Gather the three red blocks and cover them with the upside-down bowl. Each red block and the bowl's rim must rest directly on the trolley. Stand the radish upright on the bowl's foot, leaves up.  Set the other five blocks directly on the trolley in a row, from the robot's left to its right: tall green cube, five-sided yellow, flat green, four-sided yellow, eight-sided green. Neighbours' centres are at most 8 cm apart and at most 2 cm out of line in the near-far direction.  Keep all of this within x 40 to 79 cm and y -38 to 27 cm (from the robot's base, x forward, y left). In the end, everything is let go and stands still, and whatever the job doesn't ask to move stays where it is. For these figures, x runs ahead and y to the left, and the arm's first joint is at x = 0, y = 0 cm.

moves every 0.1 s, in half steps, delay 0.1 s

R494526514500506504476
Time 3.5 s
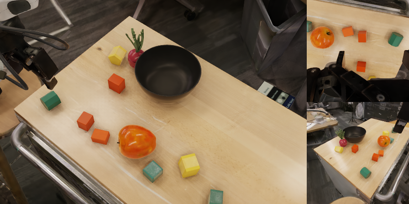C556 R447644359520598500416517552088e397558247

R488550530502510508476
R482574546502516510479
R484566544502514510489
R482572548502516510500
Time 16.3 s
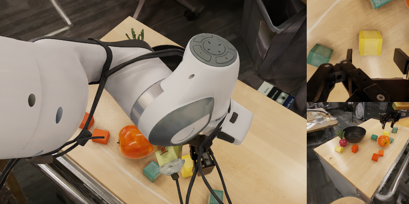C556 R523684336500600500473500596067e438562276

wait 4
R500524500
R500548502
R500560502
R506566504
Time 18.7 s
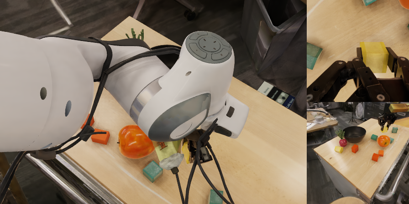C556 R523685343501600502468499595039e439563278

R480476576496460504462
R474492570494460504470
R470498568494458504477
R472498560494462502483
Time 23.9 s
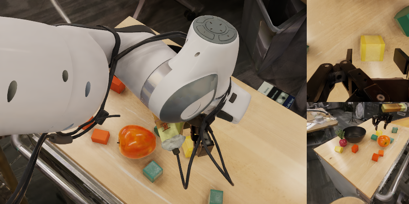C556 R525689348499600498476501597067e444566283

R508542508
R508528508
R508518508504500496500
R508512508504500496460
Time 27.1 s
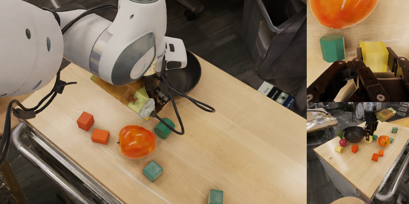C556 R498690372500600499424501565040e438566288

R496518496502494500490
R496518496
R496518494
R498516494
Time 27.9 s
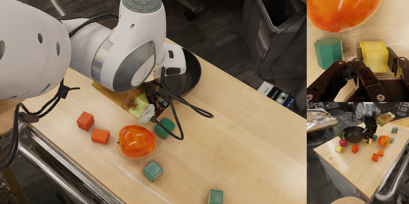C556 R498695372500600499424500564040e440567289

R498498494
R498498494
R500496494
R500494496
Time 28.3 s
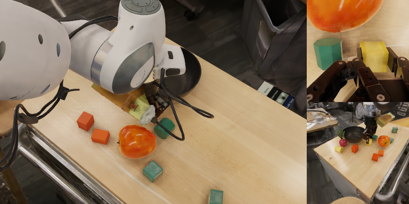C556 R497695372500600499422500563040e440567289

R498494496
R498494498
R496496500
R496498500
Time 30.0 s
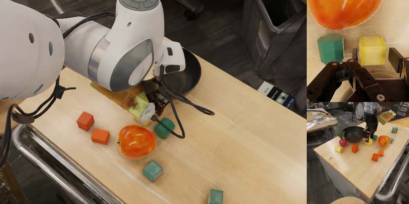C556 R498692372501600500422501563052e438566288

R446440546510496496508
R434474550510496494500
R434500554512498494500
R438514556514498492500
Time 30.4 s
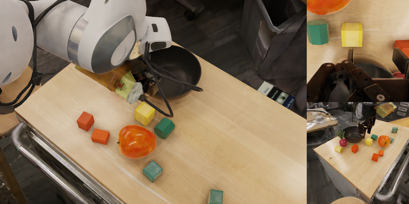C556 R491680380506600507419500559064e432562284

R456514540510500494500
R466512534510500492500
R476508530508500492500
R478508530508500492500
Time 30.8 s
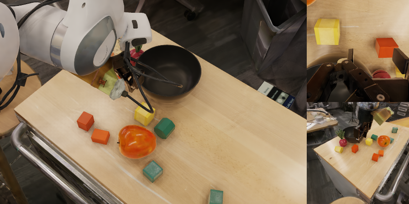C556 R484682386508599513418499557064e431562285

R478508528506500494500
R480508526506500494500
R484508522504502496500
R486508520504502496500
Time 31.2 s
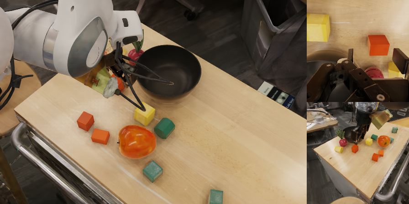C556 R481682390511598517417500556064e430562286

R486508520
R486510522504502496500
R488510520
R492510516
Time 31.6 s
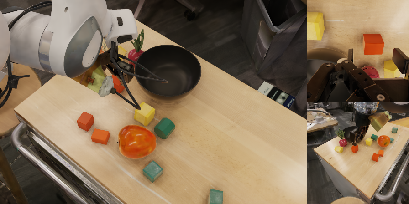C556 R479682392512597519417500555064e429562286

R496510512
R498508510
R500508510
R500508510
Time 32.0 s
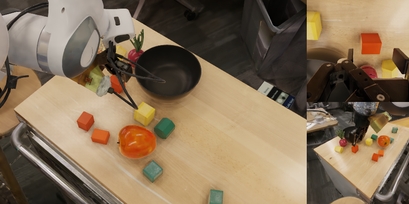C556 R478683392513597519417500556064e429562286

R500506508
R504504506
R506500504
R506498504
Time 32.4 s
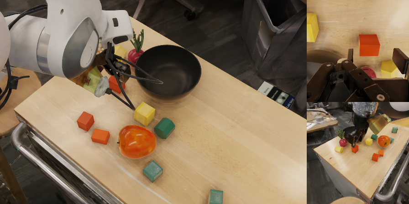C556 R477684393513597519417500556064e430563287

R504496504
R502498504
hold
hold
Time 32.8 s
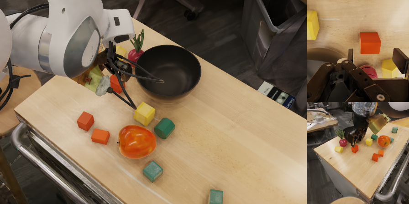C556 R478684394513597520417500556064e430563287

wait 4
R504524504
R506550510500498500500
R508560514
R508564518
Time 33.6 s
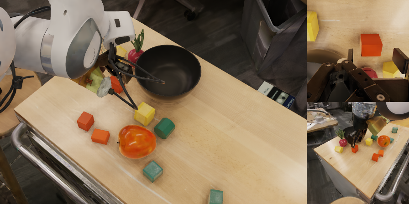C556 R479687394513597519417501556064e431564289

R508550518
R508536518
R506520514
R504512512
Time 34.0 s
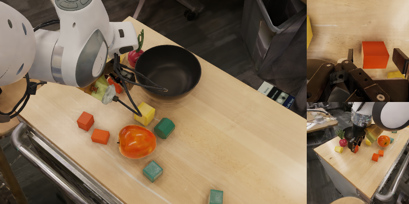C556 R479695395513597518417501555064e435567293

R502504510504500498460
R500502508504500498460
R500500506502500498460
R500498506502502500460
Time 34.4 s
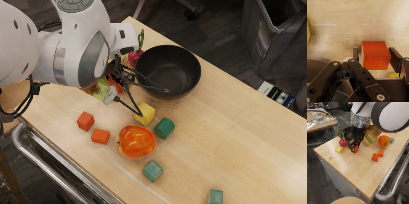C556 R480696396513597519416501555046e436568294

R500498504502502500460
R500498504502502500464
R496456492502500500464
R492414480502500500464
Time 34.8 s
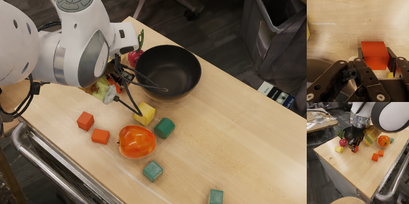C556 R480696396513597519417501555037e435567294

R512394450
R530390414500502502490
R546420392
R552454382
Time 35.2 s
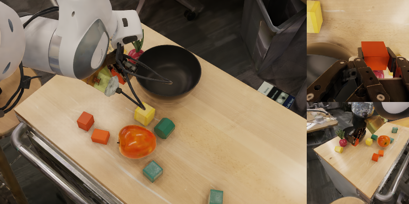C556 R484683394515597521418500557037e432564288

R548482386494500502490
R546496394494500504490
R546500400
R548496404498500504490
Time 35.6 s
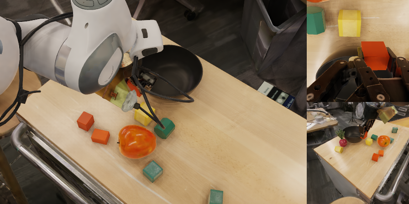C556 R495680380516597520419501559037e429561281

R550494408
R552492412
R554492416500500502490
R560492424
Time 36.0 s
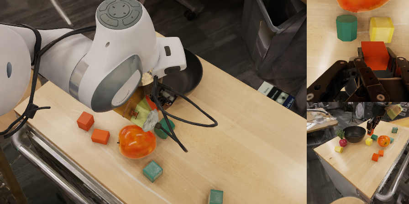C556 R505680369516597519420501560037e430560279

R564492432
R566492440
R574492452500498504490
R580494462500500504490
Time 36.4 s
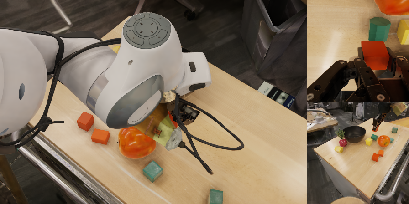C556 R516680359517597518421502561037e432560277

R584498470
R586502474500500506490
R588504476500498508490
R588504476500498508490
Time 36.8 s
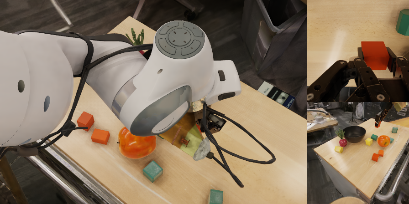C556 R530679354518597518422503563037e437562278

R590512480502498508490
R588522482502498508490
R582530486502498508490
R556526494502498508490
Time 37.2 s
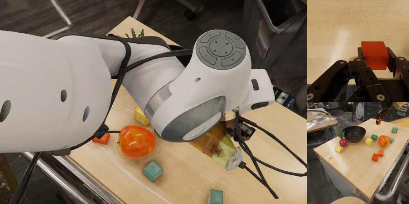C556 R543680350518597518423503564037e444565280

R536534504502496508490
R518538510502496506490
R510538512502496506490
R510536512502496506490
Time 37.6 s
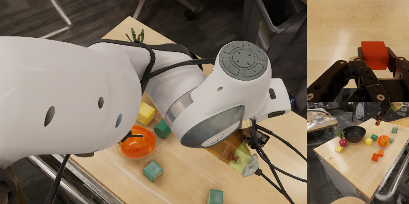C556 R550686349517597517424502565037e450569282

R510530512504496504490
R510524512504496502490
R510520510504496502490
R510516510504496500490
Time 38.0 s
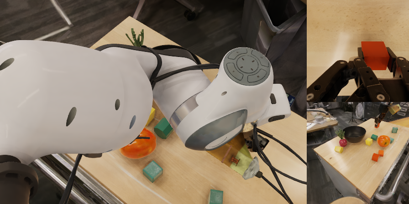C556 R551691349516597516424502564037e453572284

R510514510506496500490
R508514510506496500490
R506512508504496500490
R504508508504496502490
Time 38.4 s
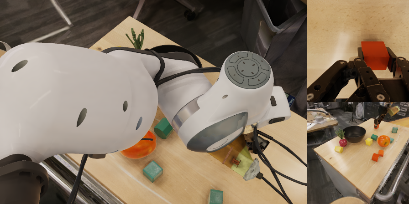C556 R552694350516597516424502564037e455573285

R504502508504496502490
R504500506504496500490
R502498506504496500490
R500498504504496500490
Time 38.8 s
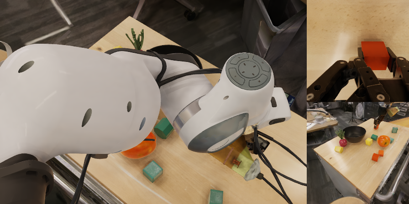C556 R552695350516597516423502564037e456574285

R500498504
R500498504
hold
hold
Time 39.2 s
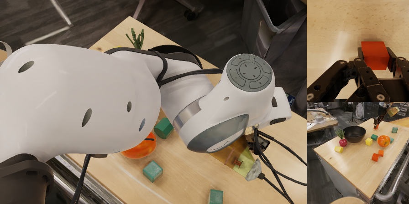C556 R552694351516597517422501563037e456574285

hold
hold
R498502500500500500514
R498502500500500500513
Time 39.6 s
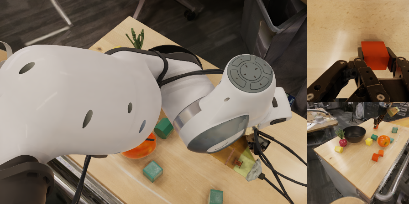C556 R552694351515597518422501563037e456574285

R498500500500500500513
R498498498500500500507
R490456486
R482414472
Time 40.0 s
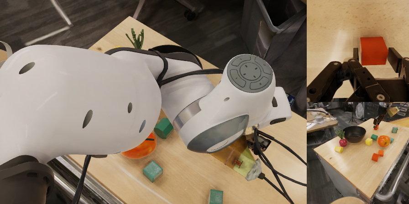C556 R552694351516597518422501563050e455573285

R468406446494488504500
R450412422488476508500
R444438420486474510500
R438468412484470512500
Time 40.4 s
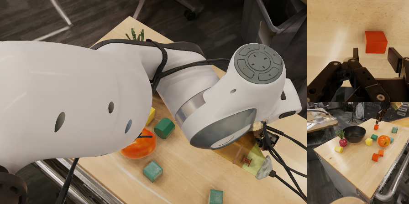C556 R552683346515597518419502558050e451569281

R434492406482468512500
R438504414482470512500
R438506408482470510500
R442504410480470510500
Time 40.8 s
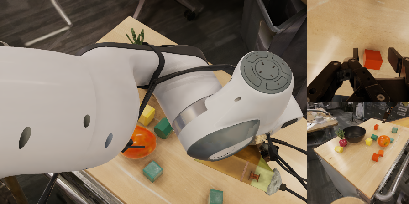C556 R547682336509599514411502545050e447566277

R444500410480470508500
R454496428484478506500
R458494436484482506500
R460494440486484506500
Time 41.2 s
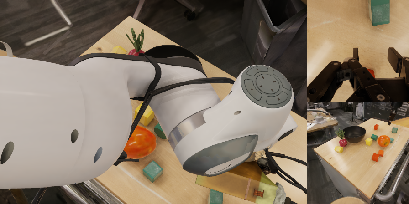C556 R543684327504600509406501533050e445564275

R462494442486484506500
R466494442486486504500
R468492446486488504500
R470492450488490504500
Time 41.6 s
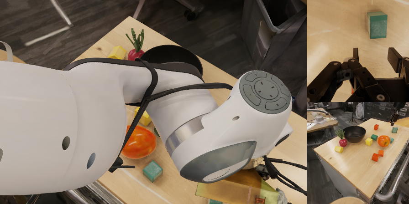C556 R540684322502600506403501526050e443563273

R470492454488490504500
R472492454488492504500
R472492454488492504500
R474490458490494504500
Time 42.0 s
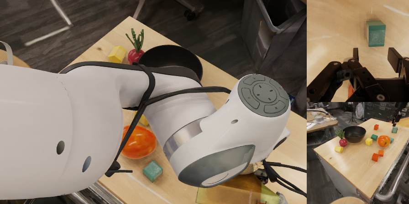C556 R539685320501600504402501521050e443563273

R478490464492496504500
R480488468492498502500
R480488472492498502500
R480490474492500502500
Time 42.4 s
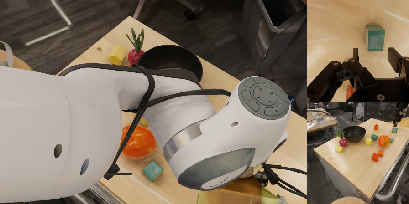C556 R538685318501600503402500520050e442563272

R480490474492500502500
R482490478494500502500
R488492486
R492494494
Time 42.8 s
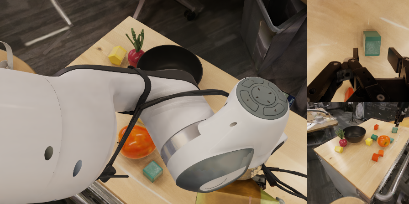C556 R536684315500600500402500519050e441562272

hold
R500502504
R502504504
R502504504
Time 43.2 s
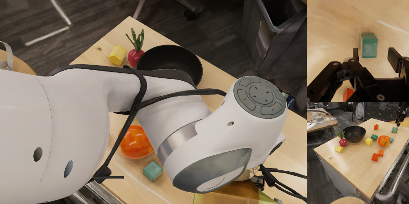C556 R535683314500600500402500519050e439561271

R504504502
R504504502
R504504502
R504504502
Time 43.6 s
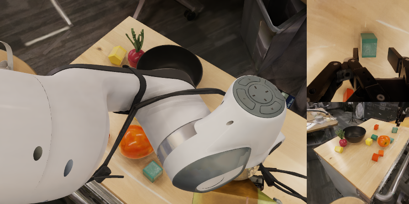C556 R535683315500600500402500519050e439561271

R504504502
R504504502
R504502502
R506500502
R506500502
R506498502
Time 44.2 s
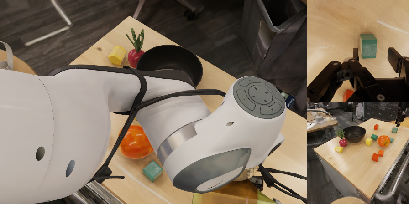C556 R535684314499600500402499519050e440562272

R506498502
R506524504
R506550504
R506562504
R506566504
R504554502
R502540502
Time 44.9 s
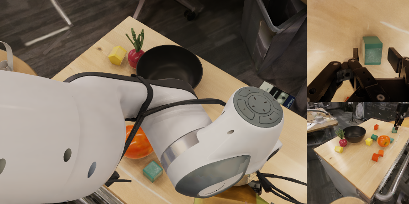C556 R536691315499600499402499519050e444564273

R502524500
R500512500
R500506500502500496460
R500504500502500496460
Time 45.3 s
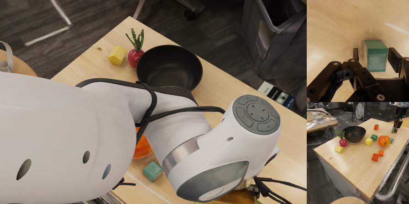C556 R536695315498600499402498519048e446565274

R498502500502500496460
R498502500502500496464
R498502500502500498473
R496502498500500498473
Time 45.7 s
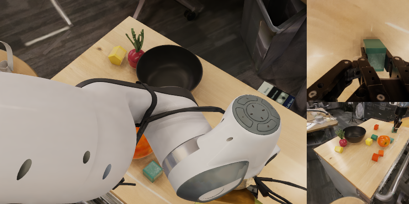C556 R536695315499600499402499519027e446565274

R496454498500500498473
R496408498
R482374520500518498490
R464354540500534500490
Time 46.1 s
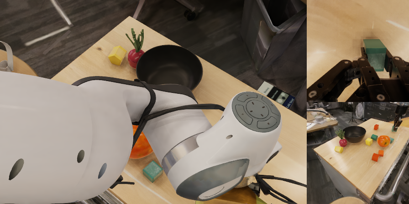C556 R537691316501600500402501520027e444564274

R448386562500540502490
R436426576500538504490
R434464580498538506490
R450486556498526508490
